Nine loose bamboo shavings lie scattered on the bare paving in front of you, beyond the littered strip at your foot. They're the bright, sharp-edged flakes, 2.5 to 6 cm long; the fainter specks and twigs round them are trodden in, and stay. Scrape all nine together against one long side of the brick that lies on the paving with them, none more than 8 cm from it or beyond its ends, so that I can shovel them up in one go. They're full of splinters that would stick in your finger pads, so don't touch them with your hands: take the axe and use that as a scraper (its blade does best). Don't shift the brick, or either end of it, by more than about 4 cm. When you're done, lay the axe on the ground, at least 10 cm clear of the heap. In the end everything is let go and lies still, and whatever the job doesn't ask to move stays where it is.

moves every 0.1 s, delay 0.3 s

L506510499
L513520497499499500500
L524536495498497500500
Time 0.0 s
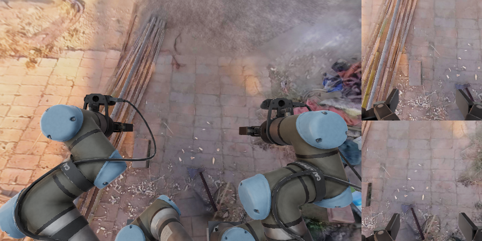C558 R573647327500589546600502496087 L442646332500588547600502497088

L531545494498496500500
L540557491497496500500
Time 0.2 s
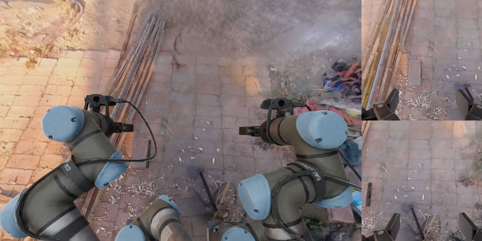C558 R573647327500589546600502496087 L443648331500588547600502497088

L544561490497496500500
L548564488497496499494
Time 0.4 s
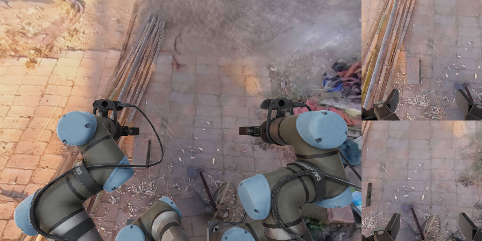C558 R573647327500589546600502496087 L449657330499589545600502500088

L549563488497495499494
L550562487497495499492
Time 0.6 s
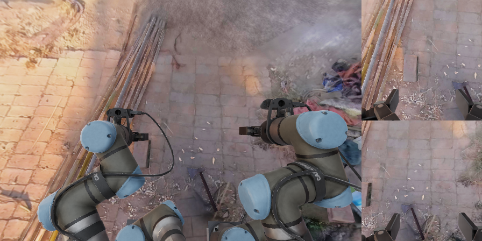C558 R573647327500589546600502496087 L455665329498590544600502502088

L550562488496495500500
L550562487497496500500
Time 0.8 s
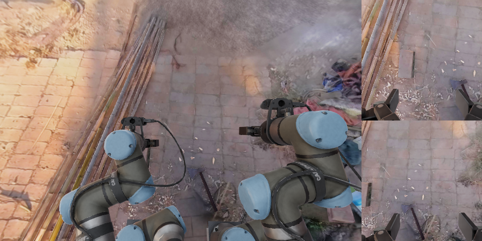C558 R573647327500589546600502496087 L466680326497591542600501505082

L550562487497496499500
L550562487497496499500
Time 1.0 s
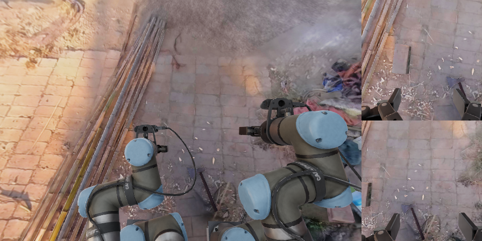C558 R573647327500589546600502496087 L475691324496592540600501508080

L550563487496495499500
L550563487496495499494
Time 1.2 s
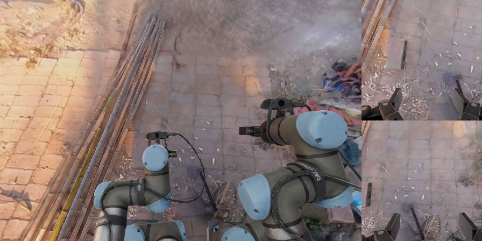C558 R573647327500589546600502496087 L484702322495592538599501511080

L549563487497495499494
L548564488497496499492
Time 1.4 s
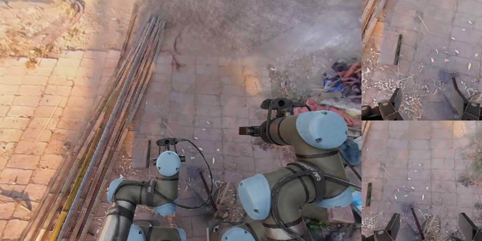C558 R573647327500589546600502496087 L493714320495593536599500514080

L548565488497496500500
L546566488496496499495
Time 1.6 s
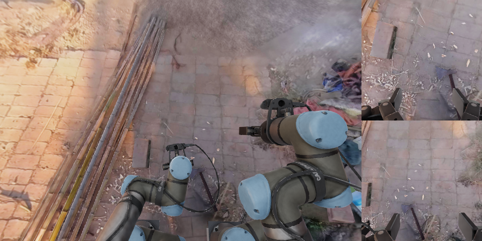C558 R573647327500589546600502496087 L502725317494594534599500517075

L546566489497495499500
L544567491497495499500
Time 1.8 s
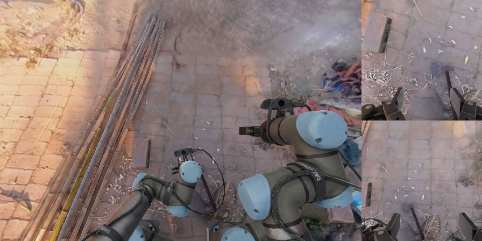C558 R573647327500589546600502496087 L509734316494594533598500519073

L543568492497495499500
L539570494497496499500
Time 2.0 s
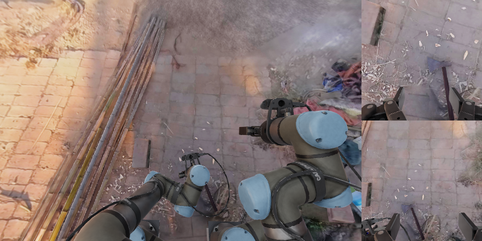C558 R573647327500589546600502496087 L519749313494595529598500522070

L538571494497496499500
L534573496497496499494
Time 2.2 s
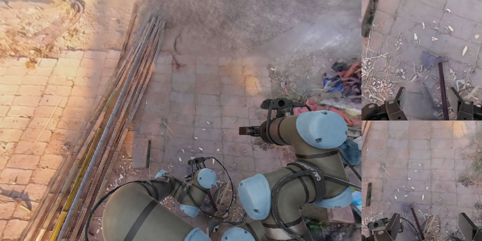C558 R573647327500589546600502496087 L527761312493596528597500525069

L532574498497495499494
L525577502497496499492
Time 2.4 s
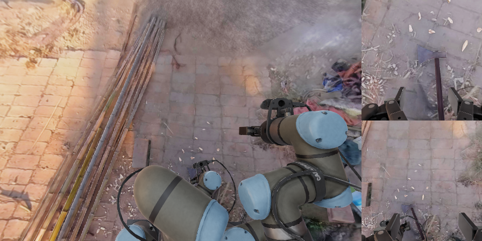C558 R573647327500589546600502496087 L534774311493596526596499528069

L522578504498496499500
L513572506
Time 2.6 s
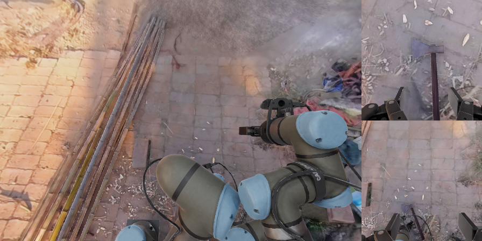C558 R573647327500589546600502496087 L540788311493597524595499531064

L509565506
L504549506
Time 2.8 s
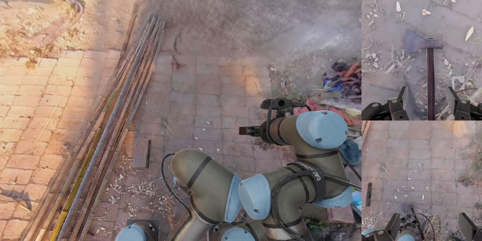C558 R573647327500589546600502496087 L544802312493597522594499533062

L503538505
L501519503
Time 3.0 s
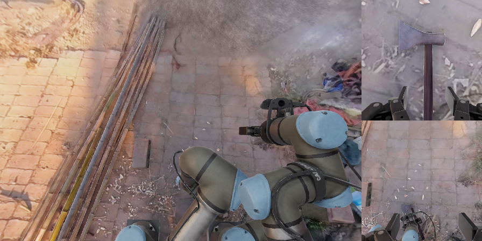C558 R573647327500589546600502496087 L546814313493597522594499534061

L500508501
hold
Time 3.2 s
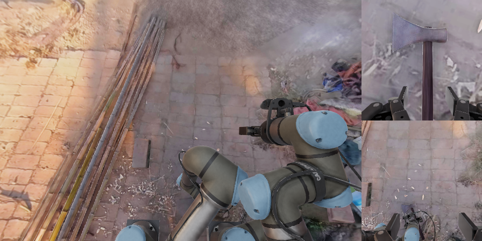C558 R573647327500589546600502496087 L547821314493597522594499534061

hold
L502512502499500499500
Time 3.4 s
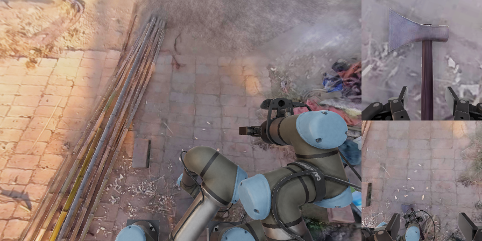C558 R573647327500589546600502496087 L547824314493597522594499534061

L503524504
L502531506
L499529506
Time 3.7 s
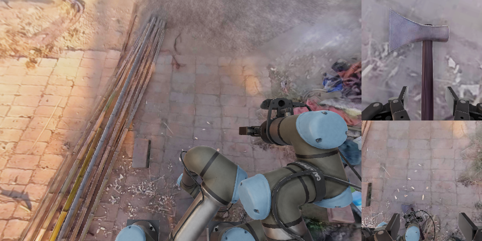C558 R573647327500589546600502496087 L547824314493597522594499534061

L498522505
L499517503
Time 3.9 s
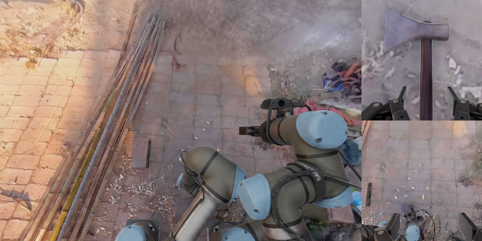C558 R573647327500589546600502496087 L548829315494598521594499534061

L500508501499500500460
L500503500499500500460
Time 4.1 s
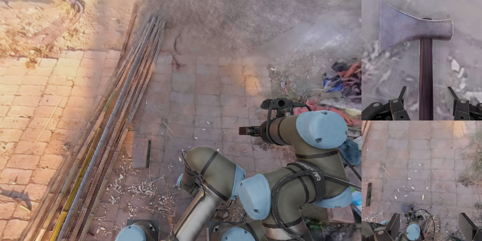C558 R573647327500589546600502496087 L547835316494598521594499534061

L499500499499500500460
L500499501500500500460
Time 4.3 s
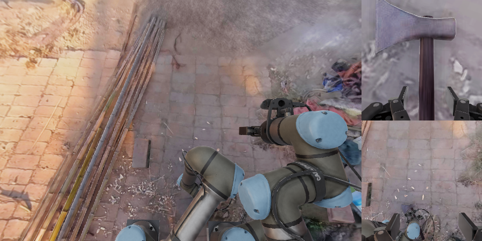C558 R573647327500589546600502496087 L547836317494598521594499534061

L500499501500500500469
L500499501500500500475
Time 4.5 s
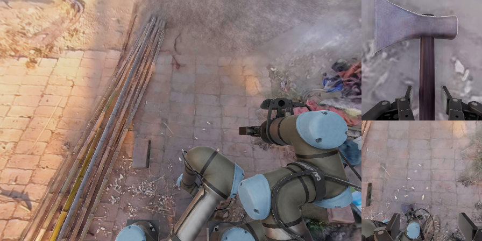C558 R573647327500589546600502496087 L547837316494598520594499534032

L500499501500500500475
L500499501500500500475
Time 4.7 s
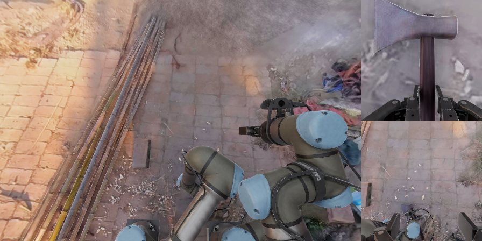C558 R573647327500589546600502496087 L547837316494598520594499534026

L501500500
hold
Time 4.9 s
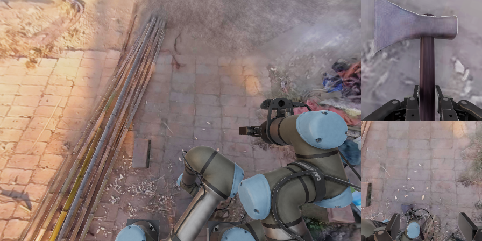C558 R573647327500589546600502496087 L547836316494598520594499534026

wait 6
L500489501
L500478501
L512465508502503495490
L523461515504505490490
L542463526506509485490
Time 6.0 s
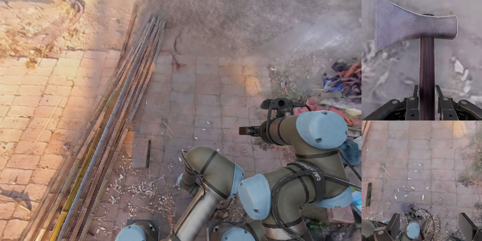C558 R573647327500589546600502496087 L547833317494598520594499534026

L550469531507510483490
L559477537507511481490
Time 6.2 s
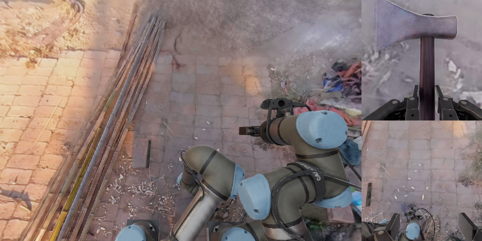C558 R573647327500589546600502496087 L551827319500598522595493531026

L559481537506510480490
L561488538505511480490
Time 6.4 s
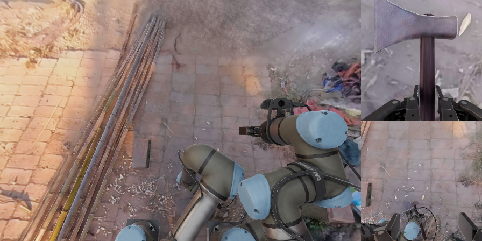C558 R573647327500589546600502496087 L560821324511596525595483524026

L561491537505511481490
L561495537504511481490
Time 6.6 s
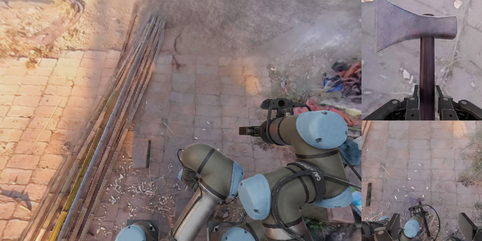C558 R573647327500589546600502496087 L568818329521594528594473519026

L561497537503511480490
L555503533502510482490
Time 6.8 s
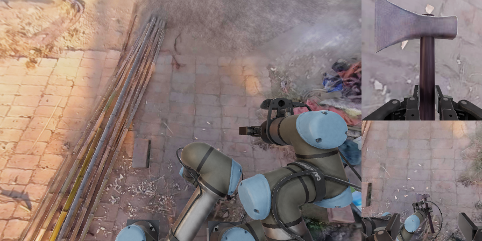C558 R573647327500589546600502496087 L582815338538588529590458510026

L549506530502509484490
L537508522501507488490
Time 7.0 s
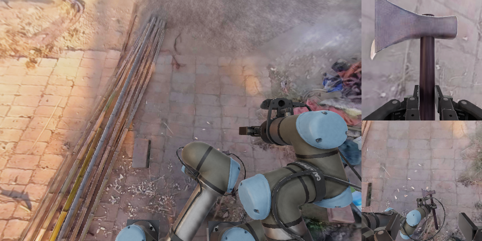C558 R573647327500589546600502496087 L593814344550582527585447503026

L527508518500505490490
L513506508500503495490
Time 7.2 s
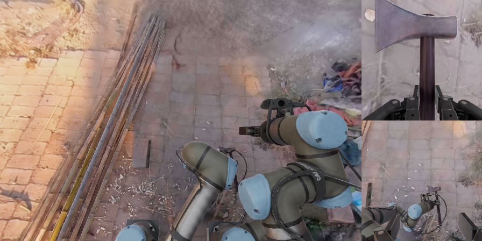C558 R573647327500589546600502496087 L603815350560576525579438497026

L505503504
hold
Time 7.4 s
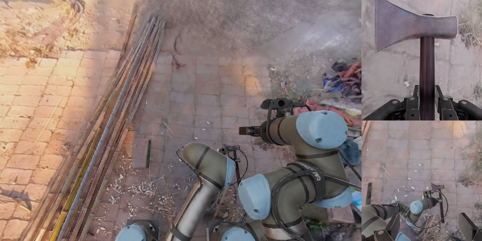C558 R573647327500589546600502496087 L608817353566571523574433494026

hold
hold
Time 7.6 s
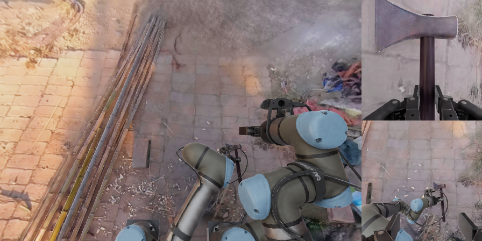C558 R573647327500589546600502496087 L610817354568570523573432493026

L496508500500501500490
L492515500499503501490
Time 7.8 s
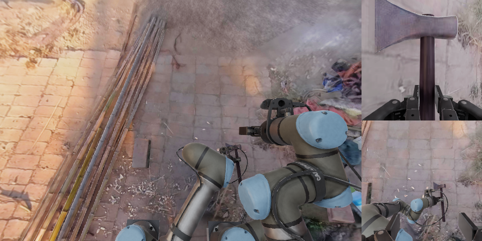C558 R573647327500589546600502496087 L609817354568570522573432493026

L485518501499503501490
L482516501499503502490
L473510502500500501490
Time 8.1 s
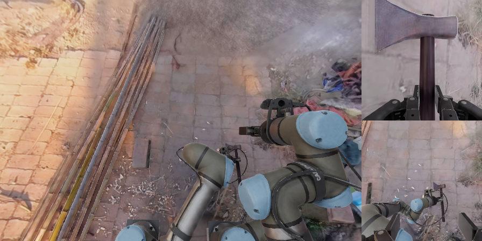C558 R573647327500589546600502496087 L608820354568570521573432492026

L467505503
L460503503500498500490
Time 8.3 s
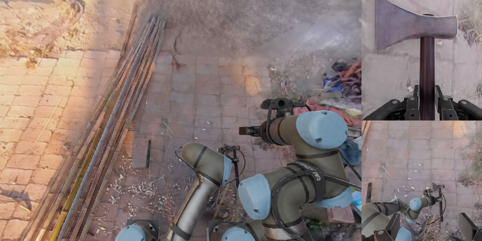C558 R573647327500589546600502496087 L605823355567571520574433491026

L462500504500498500490
L463499504
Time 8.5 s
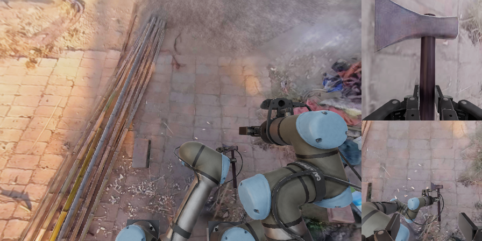C558 R573647327500589546600502496087 L601824355567572520574433491026

L463498504500498499490
L463498504500498499490
